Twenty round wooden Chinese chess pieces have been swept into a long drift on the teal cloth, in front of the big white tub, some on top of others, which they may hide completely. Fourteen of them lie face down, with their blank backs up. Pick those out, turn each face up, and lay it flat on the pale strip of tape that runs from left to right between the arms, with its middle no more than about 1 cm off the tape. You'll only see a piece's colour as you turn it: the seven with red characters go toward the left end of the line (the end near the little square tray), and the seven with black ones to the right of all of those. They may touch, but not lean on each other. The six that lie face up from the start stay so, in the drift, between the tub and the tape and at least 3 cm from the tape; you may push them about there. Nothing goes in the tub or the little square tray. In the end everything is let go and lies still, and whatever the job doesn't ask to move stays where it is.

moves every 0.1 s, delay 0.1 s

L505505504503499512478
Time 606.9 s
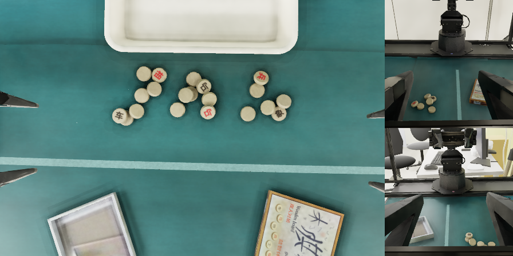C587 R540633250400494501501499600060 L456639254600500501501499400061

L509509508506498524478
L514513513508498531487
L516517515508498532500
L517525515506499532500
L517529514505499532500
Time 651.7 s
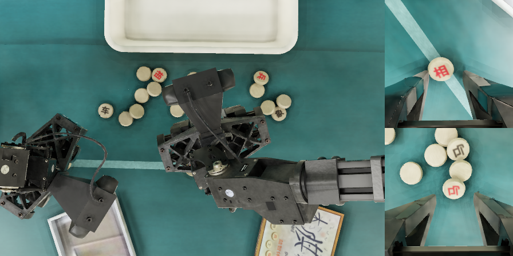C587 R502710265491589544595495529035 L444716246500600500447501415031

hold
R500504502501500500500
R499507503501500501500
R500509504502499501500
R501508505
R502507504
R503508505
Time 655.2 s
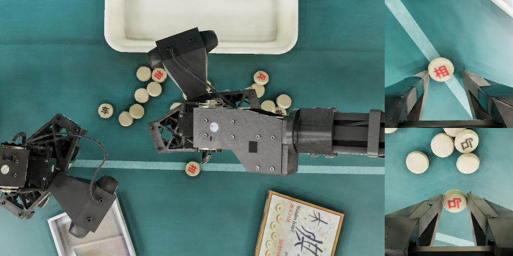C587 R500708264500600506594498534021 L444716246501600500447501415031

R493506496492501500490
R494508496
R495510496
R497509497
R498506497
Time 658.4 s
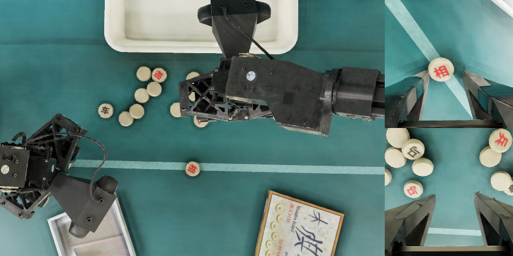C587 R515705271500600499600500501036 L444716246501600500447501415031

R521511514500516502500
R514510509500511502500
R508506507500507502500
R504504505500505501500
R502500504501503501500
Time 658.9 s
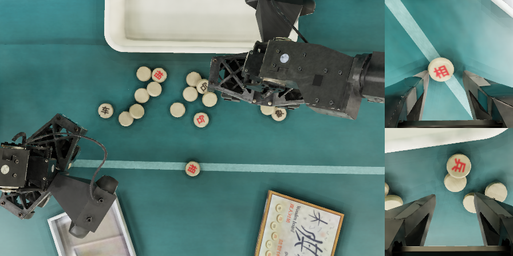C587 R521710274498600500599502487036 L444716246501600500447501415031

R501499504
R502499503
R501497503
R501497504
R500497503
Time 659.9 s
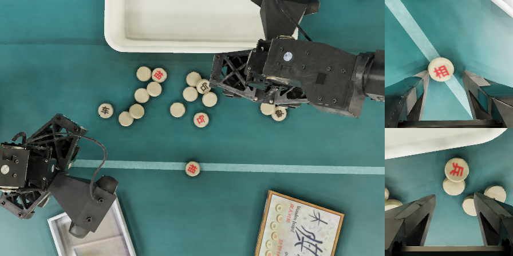C587 R521710275498600500599502484036 L444716246501600500447501415031

hold
R499506501
R500509501499500499500
R501513502
R502515501
R501515501
R502513500
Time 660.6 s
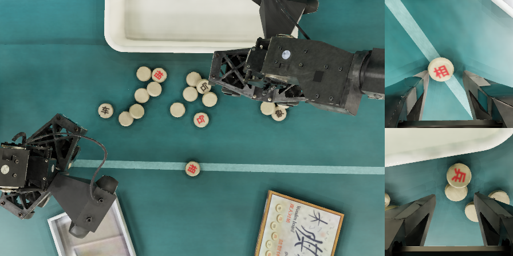C587 R521712276497600500599503484036 L444716246501600500447501415031

R502512499499499497500
R503513499499499497500
R502513499
R501510499
R501508499
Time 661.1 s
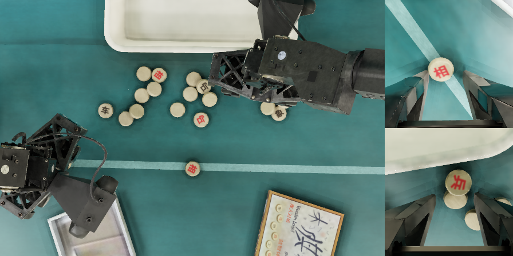C587 R521715276498600500599502484036 L444716246501600500447501415031

R501506499
R501506499
R501506499
R501506499
R501504498
R500502500
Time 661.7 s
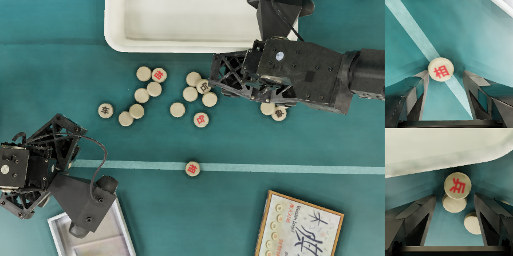C587 R521716276500600499599500484036 L444716246501600500447501415031

hold
hold
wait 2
R499500500500500500475
R498499500500500500475
R500499500500500500485
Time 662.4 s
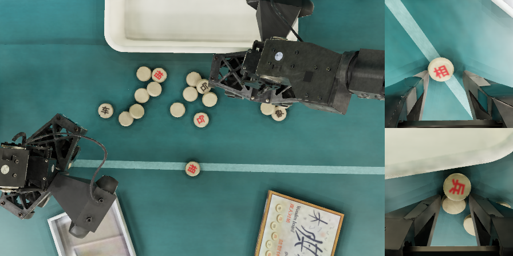C587 R521717276500600499599500484021 L444716246501600500447501415031

R500499500500500500491
R500500500500500500491
R500500500500500500491
R500498499 L500488500
R499497498 L500476500
R499495497 L502479500
R498494496 L504488500
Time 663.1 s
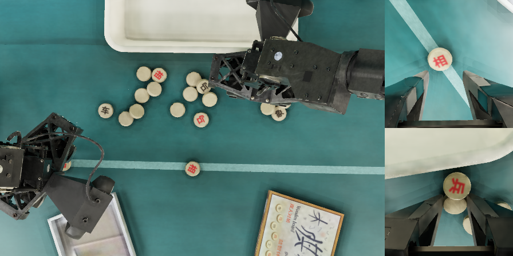C587 R522717276501600499599499484021 L442711247499600501447500415031

R497486495 L504495500
R496479495 L505496499
R492470493504494513490 L505497500
R489467489507487523490 L505497500
R488468484510482529490 L512486499499502487514
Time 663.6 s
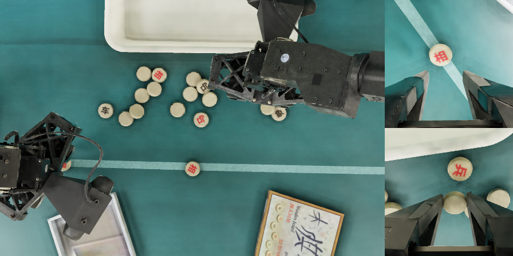C587 R519709274489599502599511491021 L443710247500600500447500415031

R488471481510481530490 L518477499498504476514
R487473479511481530490 L523472499498506469508
R486474477511481530490 L525474499498507468500
R484476475512482530490 L529476499499506468500
R484477474512483530490 L533477499500505467500
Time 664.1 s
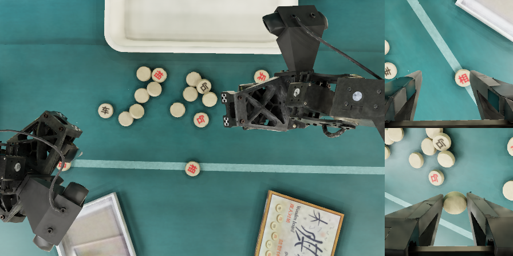C587 R512696266444583508581553524021 L455697245543590495444523420044

R485481478513486526490 L537478500500504467500
R490487482507490519490 L523488501501503479500
R489486480508488521490 L524488502500502479500
R486484475512484526490 L530489502501502475500
R483483470515484530490 L538487501502503470500
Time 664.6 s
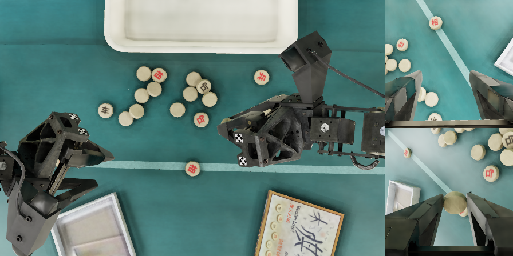C587 R505688258416555507551572547021 L470687244577564492453546425044

R484488469516488530490 L538489501503501469500
R485489471515491530490 L537490502504499468500
R488492476513495527490 L534494502504497468500
R492494480511497524490 L531495501504496469500
R495497486508498518490 L525495500503496473500
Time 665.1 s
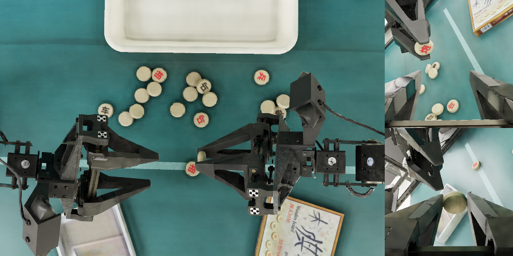C587 R497682246401513502511572569021 L486682244598520494482567428045

R497498489506499513490 L520496500503496476500
R498499494503499508490 L515498500502497486500
R500500496502500504490 L512499500500499493500
R501500497 L509501500
R501500497 L507502500
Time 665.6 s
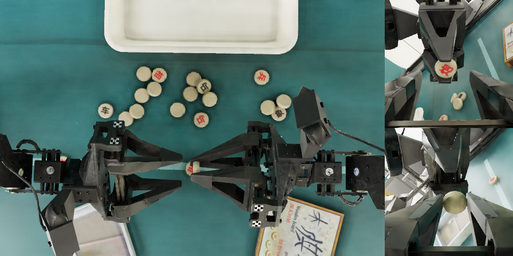C587 R496681245400501502502570572021 L494680243600500497498571430045

R501501497 L508502500
R501501497 L509503502
L510503502
L509503503
L506503504
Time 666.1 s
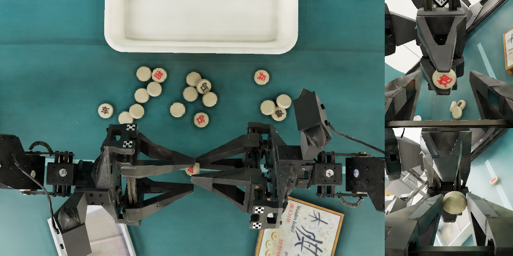C587 R496681244400500502501569572021 L498680242600499497498571429045

L503503504
L500502504
L500502504
L500502504
L500502504
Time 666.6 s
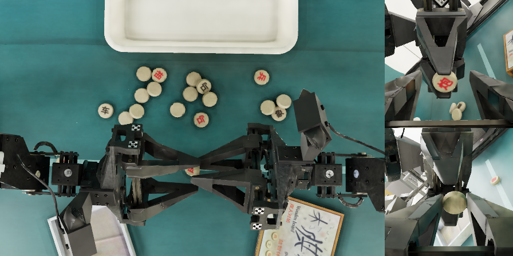C587 R496681244400500502501569572021 L498681242600500497498571429045

L500501503
L499501502
hold
hold
hold
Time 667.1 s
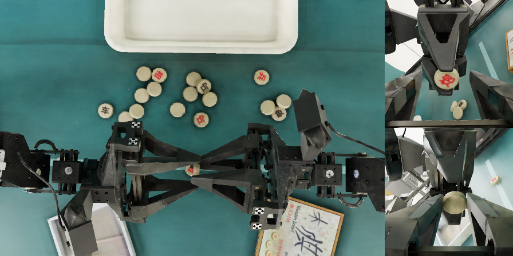C587 R496681244400500502501569572021 L498681243600499497499571429045

hold
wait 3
L500500499500500501466
L499501500500500501466
L500500499500500500479
L500499499500500500491
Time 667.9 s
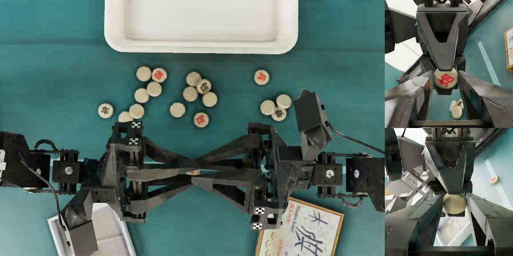C587 R496681244400500502502569572021 L498681243600500497498571429021

L499500499500500500491
L500499499501500500491
R500500500500500500516
R500500501499500500516
R499500500500499500511
hold
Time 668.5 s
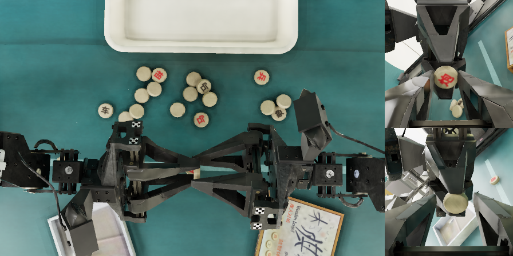C587 R496681243400500501501569573035 L498681243600500498498571429021

hold
hold
R500500502
R515500501 L498498499
R530500500 L495499500
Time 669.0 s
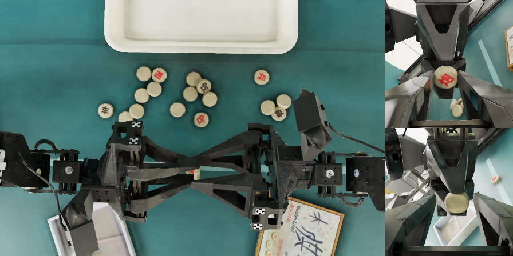C587 R497682244400501501501569573035 L498681243600500498498571429021

R523500509493500489500 L490502500498502511490
R509501516486499478500 L484504500496503523490
R500509524487501469500 L479508500494503531490
R498515529491503467500 L476510503494502533490
R495517525495504467500 L473514504495500534490
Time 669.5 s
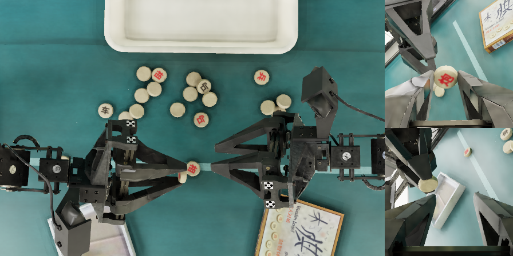C587 R503687251406535500528575559035 L492683243594532493473563427021

R494518522498504467500 L471516505496499534490
R495518522502506467500 L472515503496497533490
R495518523506507468500 L474512504498496532490
R495521523510508468500 L474512504498495533490
R496522519508510468500 L473512502498494533490
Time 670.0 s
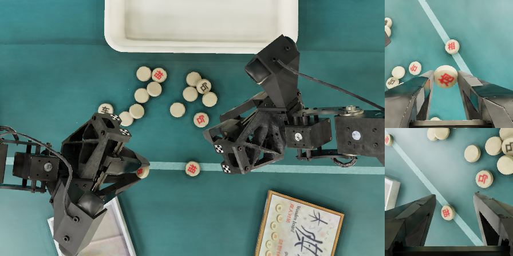C587 R503698262437577511568549555035 L477692244565576494449538423021

R496521516511511469500 L474512502498493530490
R496519515514511471500 L475513502499493528490
R496515512515510476500 L477514501500494524490
R496511510514509481500 L477516501500494522490
R496506507509505489500 L477519501501495521490
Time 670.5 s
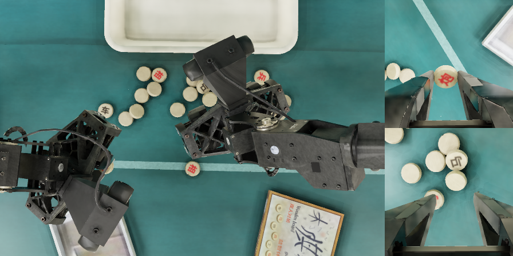C587 R504709269478592534590505544035 L463699246529596497447514417021

R495503504504502496500 L476521500501496520490
R494498502 L480521499501498516490
R494496501 L484521499501499512490
R495495501 L491518499501500508490
R495494501 L493517499501501507490
